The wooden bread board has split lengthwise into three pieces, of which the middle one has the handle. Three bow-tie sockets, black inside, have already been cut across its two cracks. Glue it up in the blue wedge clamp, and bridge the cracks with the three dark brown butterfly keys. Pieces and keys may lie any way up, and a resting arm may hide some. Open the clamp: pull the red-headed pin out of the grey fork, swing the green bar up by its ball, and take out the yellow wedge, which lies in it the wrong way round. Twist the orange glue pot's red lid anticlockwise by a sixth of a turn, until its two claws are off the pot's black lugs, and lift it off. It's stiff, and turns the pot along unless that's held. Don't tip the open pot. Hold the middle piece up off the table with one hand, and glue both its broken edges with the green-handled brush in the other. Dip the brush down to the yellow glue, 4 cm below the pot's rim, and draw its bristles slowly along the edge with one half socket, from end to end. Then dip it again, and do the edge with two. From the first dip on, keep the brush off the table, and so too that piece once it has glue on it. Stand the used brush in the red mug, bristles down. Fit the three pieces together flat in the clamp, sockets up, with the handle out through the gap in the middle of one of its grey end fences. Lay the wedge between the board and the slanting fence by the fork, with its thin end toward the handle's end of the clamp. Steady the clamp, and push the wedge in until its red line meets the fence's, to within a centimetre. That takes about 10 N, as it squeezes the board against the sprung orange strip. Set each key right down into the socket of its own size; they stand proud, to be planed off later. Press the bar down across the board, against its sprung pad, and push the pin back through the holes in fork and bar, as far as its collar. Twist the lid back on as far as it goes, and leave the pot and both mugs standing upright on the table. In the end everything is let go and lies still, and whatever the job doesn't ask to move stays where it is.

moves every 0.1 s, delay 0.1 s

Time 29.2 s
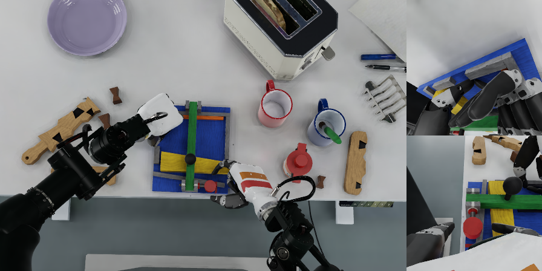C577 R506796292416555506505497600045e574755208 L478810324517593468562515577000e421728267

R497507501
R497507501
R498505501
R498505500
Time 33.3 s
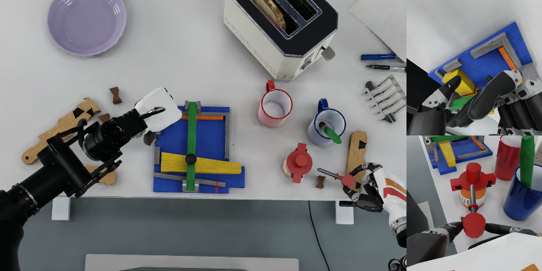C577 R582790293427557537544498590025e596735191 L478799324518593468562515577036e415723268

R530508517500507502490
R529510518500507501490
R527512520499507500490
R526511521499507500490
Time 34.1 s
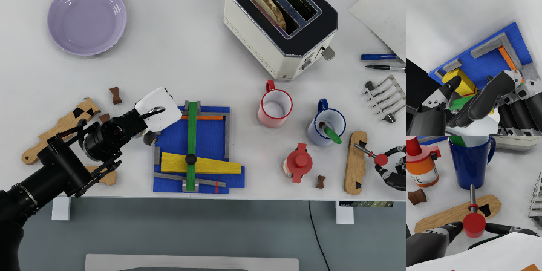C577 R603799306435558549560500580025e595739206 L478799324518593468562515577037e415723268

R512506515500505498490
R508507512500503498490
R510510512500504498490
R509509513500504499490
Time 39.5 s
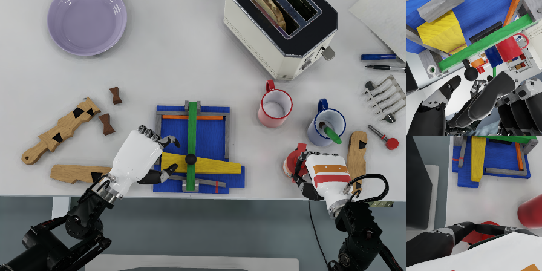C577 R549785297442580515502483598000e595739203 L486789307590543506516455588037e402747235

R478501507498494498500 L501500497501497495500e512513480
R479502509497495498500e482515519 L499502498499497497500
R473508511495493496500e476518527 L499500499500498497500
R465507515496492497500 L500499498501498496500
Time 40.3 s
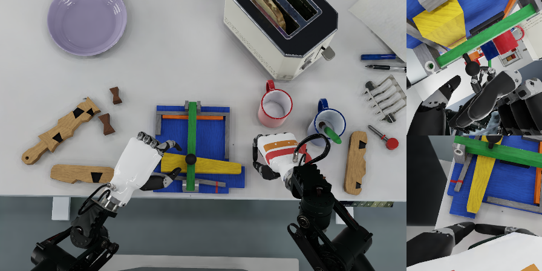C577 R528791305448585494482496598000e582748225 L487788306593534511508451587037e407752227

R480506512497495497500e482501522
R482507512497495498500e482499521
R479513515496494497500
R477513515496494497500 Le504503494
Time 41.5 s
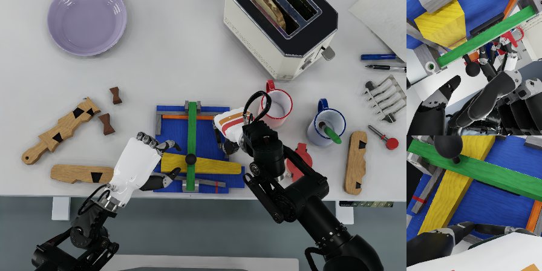C577 R510803317458587475465510593000e567742250 L487788306593534511507452587037e408753225

R497503501
R499506501e502494506
R498506501e502493507
R502504502
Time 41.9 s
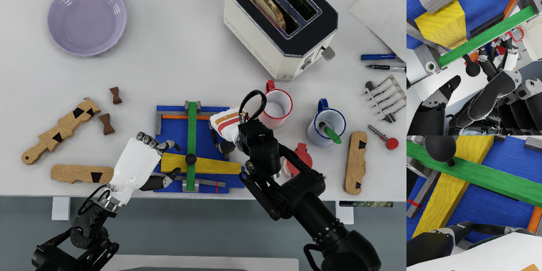C577 R508805317458587474465511593000e566741251 L487788306593534511507452587037e408753225

R501501501
hold
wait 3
R500503500 L504502500
R500505500 L509504501
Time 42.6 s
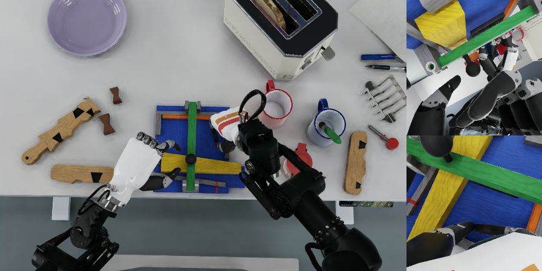C577 R509806318459587474465511593000e566740252 L487788305593534511507452587037e409753225

R500506500 L510504501
R499506499 L509503501
R500505499 L508503501
R500504499e501496504 L507503502
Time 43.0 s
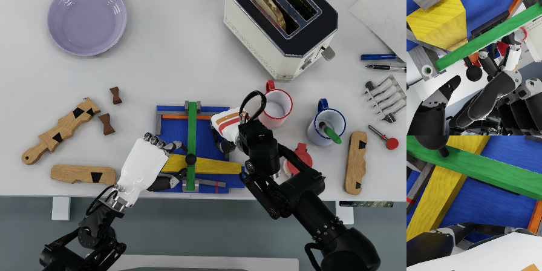C577 R509808318459588474465511593000e565740252 L491790306593534511507452587037e412754225

R500504499e501495504 L505502501
R502504501 L505502501
R501505499 L506502501
R500503499 L504501501500501500461
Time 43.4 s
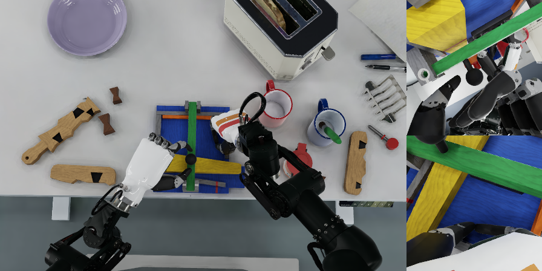C577 R509809318459587474465511593000e566739253 L493791306593534511507452587037e414755226

R500503498 L501500501500501500461
R500503498 L500501501500500501480
R500503497 L500501501500500501480
R500503497 L500501500500500501480
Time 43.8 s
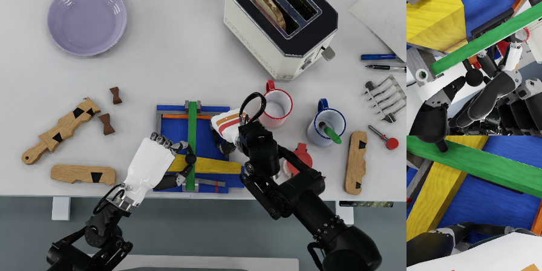C577 R509809318459588475465510593000e566739253 L494791306594534511507452587024e415755227

R500503497
R500503497
R500503497
R500503497
R500503497
R500503497 L500498501497501499490
R500503497 L500496502495501499490
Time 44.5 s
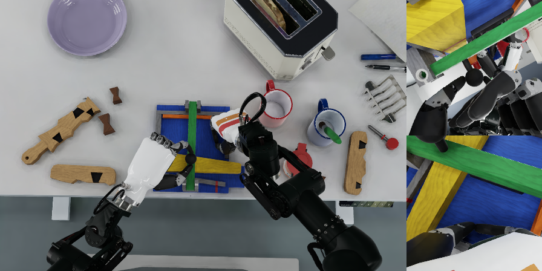C577 R509809318459588475465510593000e566739253 L494791306594534510507452588024e414755227

R500503497 L500491504491502498490
R500503497 L499487505488502496490
R500503497 L499483508485502495490
R500503497 L499481509483502494490
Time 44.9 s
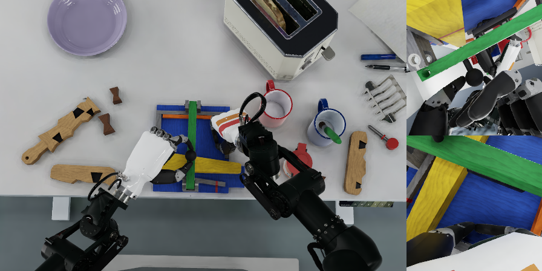C577 R509809318459588475465510593000e566739253 L494786308595530503508466594024e411753229

R500503497 L499481511484502494490
R500503497 L499482512484502494490e492491518
R501503497 L499482514484501493490e494491520
R501503497 L499483515485501493490
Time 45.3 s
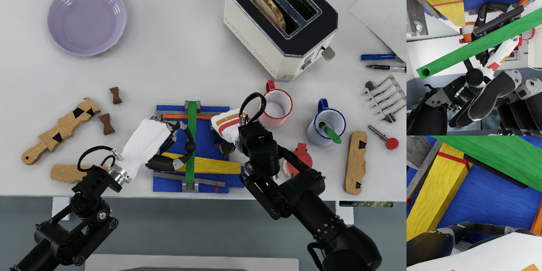C577 R509809318459588475465510593000e566739253 L494780311598520494508492599024e408750234

R500503497 L498484516485500493490
R500503497 L498484518484499493490
R501503497 L498485519484498492490
R501503498 L498487520485498492490
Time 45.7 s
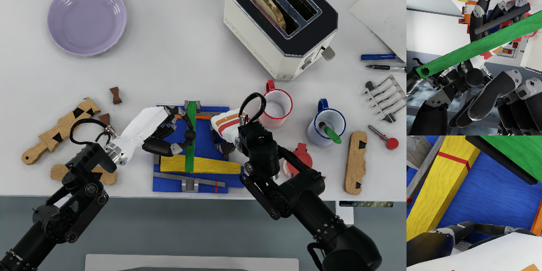C577 R509809318459587475465510593000e566739253 L494774317599507490509516598024e409748241

R501503498 L498489520485497492490
R501503497 L498490521484496492490
R501503497 L498491521484496492490
R501503498 L498493521485496492490e506490518
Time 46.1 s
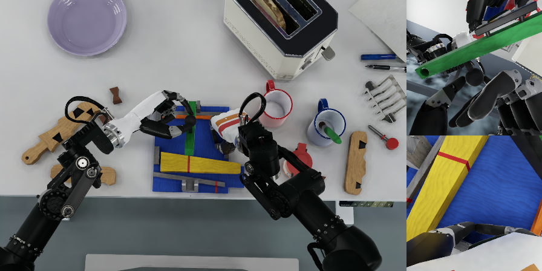C577 R509809318458587475465510593000e566739253 L494769324599492493509539592024e413746247

R501503497 L498495521485495492490e506489517
R501503497 L498496520485494493490
R501503497 L497498520484493493490
R501503497 L497499520484493493490
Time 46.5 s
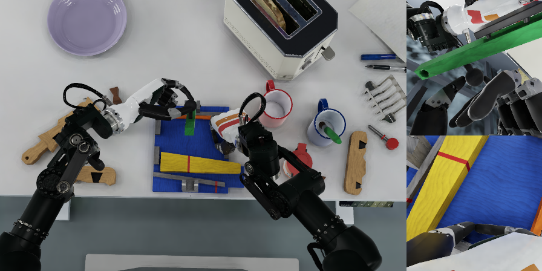C577 R509809318458587475465510593000e566739253 L495766332598479503510558581024e417742253

R501503497 L497501519485493493490
R501503497 L497502519485492494490e506489514
R501503497 L497503519484491494490e505488514
R501503497 L497504519485491495490
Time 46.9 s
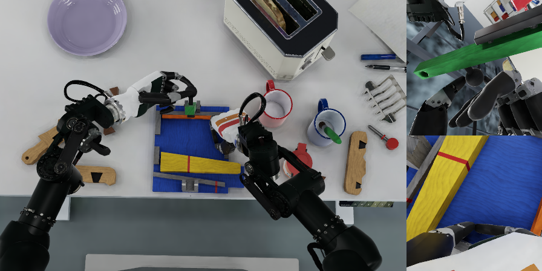C577 R509809318458587475465510593000e566739253 L495766339593470520510574566024e421739258

R501503497 L497506519485490495490
R501503497 L497507518485490495490
R501503497 L497508516485490496490
R501503497 L497508513487491497490e503488510
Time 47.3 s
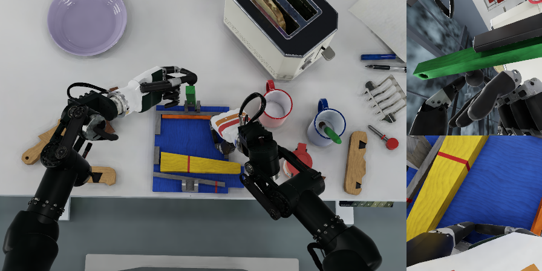C577 R509809318458587475465510593000e566739253 L495766346587468538509586550024e426736262

R501503497 L497508510490493498490e500488509
R501503497 L497508507493496501490
R501503497 L497508507492495500490
R501503497 L497508506492495500490
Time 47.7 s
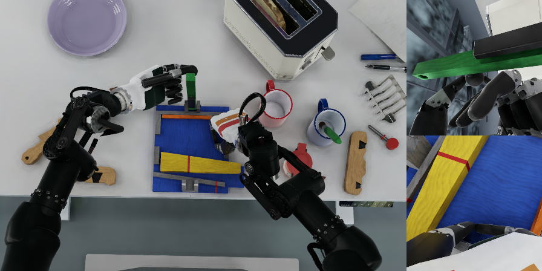C577 R509809318458587475465510593000e566739253 L495767350581470550509591540024e428732265

R501503497 L497507505493496500490
R501503497 L497507505494496500490
R501503497 L497507505494496500490
R501503497 L497506502496498501525e498493504
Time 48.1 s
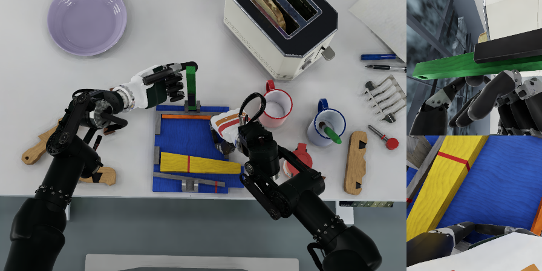C577 R509809318458587475465510593000e566739253 L495768353578473557509594533023e430731266

R501503497 L497506500498499501525e495495503
R501503497 L497506499500500502516
R501503497 L498501501500500501506
R501503497
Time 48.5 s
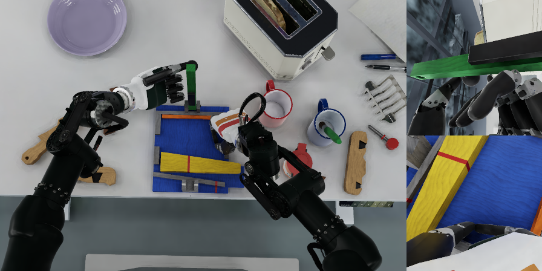C577 R509809318458587475465510593000e566739253 L494770353577475558508595530037e430729267

R501503497
R501503497
R501503497
R501503497
R501503497
R501503497
R501503497
R501503497
R501503497
R501503497
R502495498 L497501497
R502487498 L493502495
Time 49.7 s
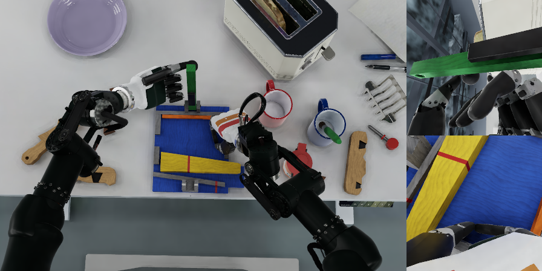C577 R509809317459587474465511593000e566739253 L494770353577475558508595530038e429730267

R502477503500499500500 L488507489501501501500
R502473504 L485509484502502503500
R502483504 L485512482504504506517e471505490
R500494503 L488512481507506509517e472499493
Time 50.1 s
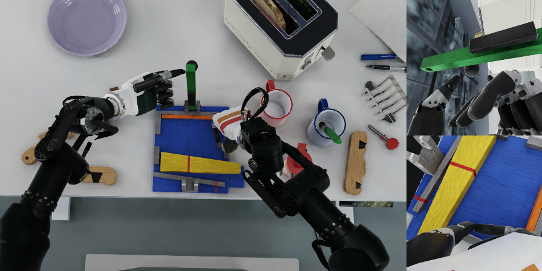C577 R510802317460587473464512593000e568738254 L489772349579476556506594533041e422733264

R500498501 L492513481509508512509
L496512481510510512500
L498510483510510512500
L498510483510509512500
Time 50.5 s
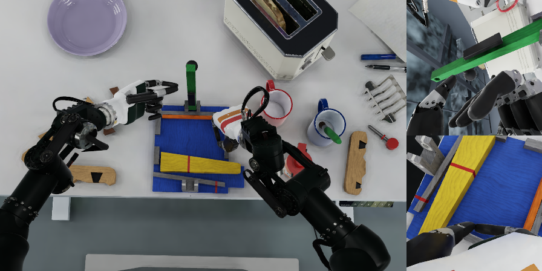C577 R510801317460587473464512593000e569737254 L485776341589483542495589546050e413732262

L499510483510509512500
L499511483510509512500
L500510484510509512500e489492500
Re502496503 L500510484510509512500e489492501
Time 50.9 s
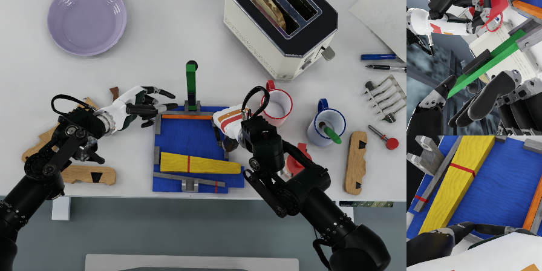C577 R510801318459587473464511593000e569737254 L484781335596494528487579560050e408731260

Re502495503 L500508485511510512500
L501508484511510512500
L502508484510509512500
L503507485510509512500
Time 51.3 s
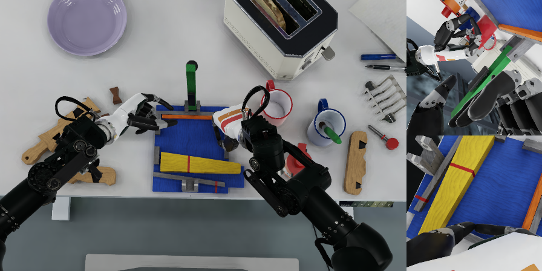C577 R510801318459588474464511593000e569736254 L484785329598509515483565574050e404729260

L502507485510510512500
L502508484510510512500
L502508485511509512500
L503508484510509512500
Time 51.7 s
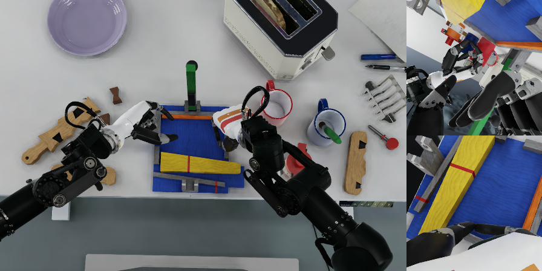C577 R510801318459587473464511593000e569736254 L484789323597526504483549586050e403727261

L503508484510510512500
L503508485510510511500
L502508485510509511500
L502508484510509512500
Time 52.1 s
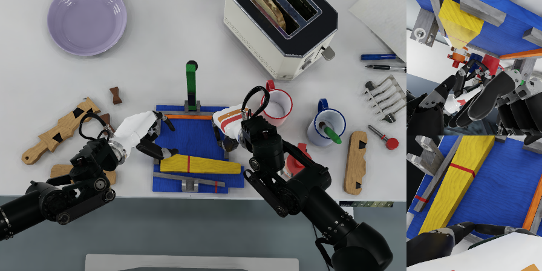C577 R510801318459587473464511593000e569736254 L484792317590543496489532594050e402725261

L502507485510509511500
L503506487508508509500
L503505489506506507500
L503503491505505505500e505493507
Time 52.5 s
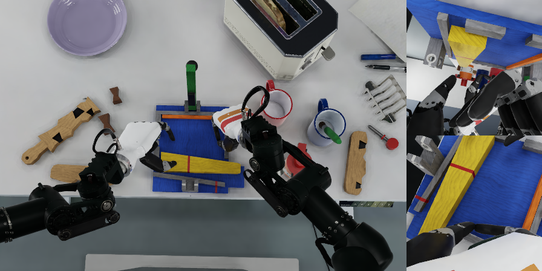C577 R510801318459587473464511593000e569736254 L483796311582557493496518598050e403724263

L503502492504505505500e505493507
L503502493504505505500
L503502494504504504500
L503502494503503503500
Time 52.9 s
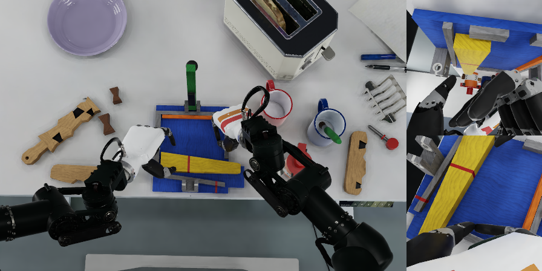C577 R510801318459587473464511593000e569736254 L483797309577564492501511599051e404722265

L503502494503503503500
L503501496502502502500
L503499498
L503498499
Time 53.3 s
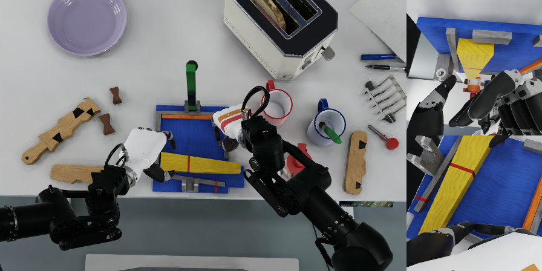C577 R510801318459587473464511593000e569736254 L484798308574567493503508600051e405722265

L502499499
L502499499
L502499499
L502499499
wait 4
L502505499
L503510499
L502513498
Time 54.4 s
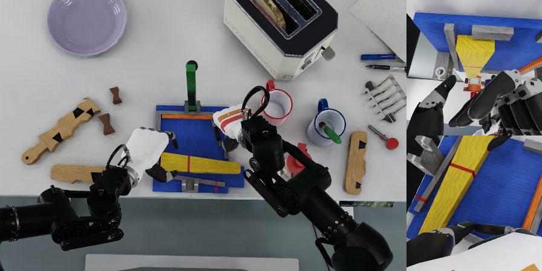C577 R510801318459587473464511593000e569736254 L485798307574567492504507600051e406723265

L501512499
L501510499
L500509499
L500508498
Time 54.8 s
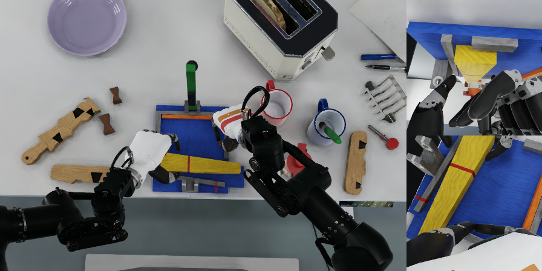C577 R510801318459587473464511593000e569736254 L486802307574567492504507600051e408726265

L500508499
L500508499
L500506499500500500460
L499504499500500500460
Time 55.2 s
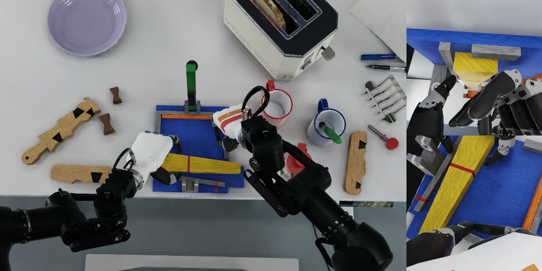C577 R510801318459587473464511593000e569736254 L487805307574566492504507600044e409727264

L498502500499500500467
L498502500499500500466
L498502499500500500466
L498502499
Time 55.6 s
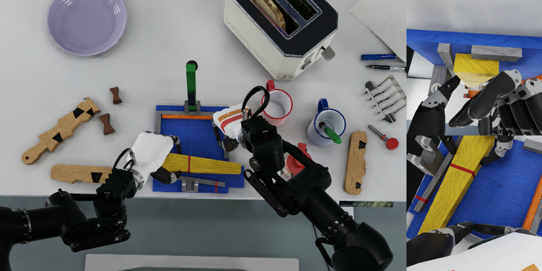C577 R510801318459587473464511593000e569736254 L487805307575566492504507600038e410727264

L498502499
L498502500
L498502500
L498502499
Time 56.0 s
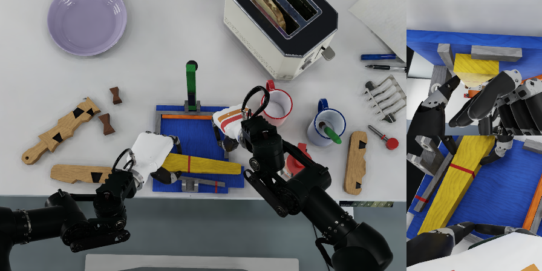C577 R510801318459587473464511593000e569736254 L487805307575566492504507600038e409727264

L498502499
L498502500
L498502500
L498498499
L498494499
L493488502500499501490
L490482505
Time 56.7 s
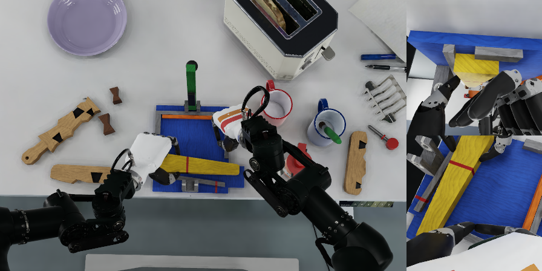C577 R510801318459587473464511593000e569736254 L485804306574567492504508600038e408726264

L479483508501497499490
L472484511501496499490
L479489509
L479492509501498499490
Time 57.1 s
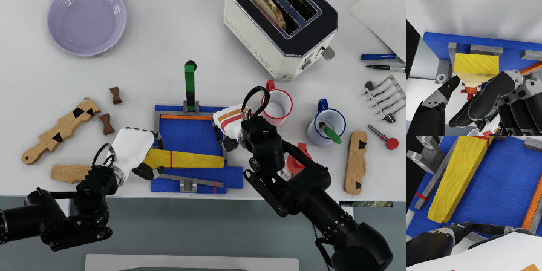C577 R510801318459587473464511593000e569736254 L476799309574567495499508600038e401721263

L473494510501496498490
L466496512501495499490
L482497507501497499490
L481497508501496499490e489501490
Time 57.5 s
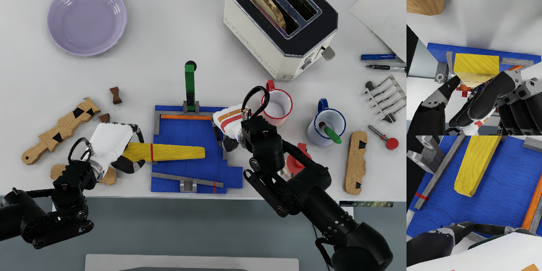C577 R510801318459587473464511593000e569736254 L465798312575566499495508600038e394718260

L473496510501496498490e485500487
L465497512501494499490
L480497508501496499490
L481497509502497499490
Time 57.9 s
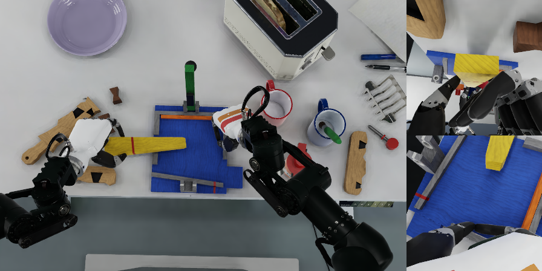C577 R510801318459587473464511593000e569736254 L454797316576565503489508599038e389717256

L473496511502495498490
L464497514502493499490
L481497509501497499490
L481497509501497499490
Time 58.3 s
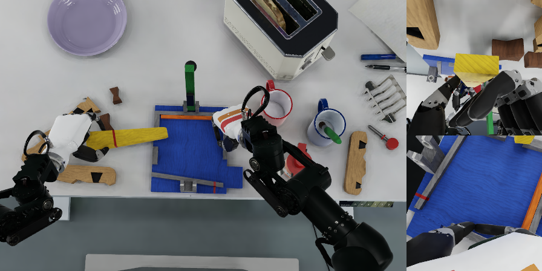C577 R510801318459587473464511593000e569736254 L444797320576564509482507598038e385716253

L473497511502495499490
L464497513502493499490e491501488
L480497508501496499490e495502491
L479499508501496499490
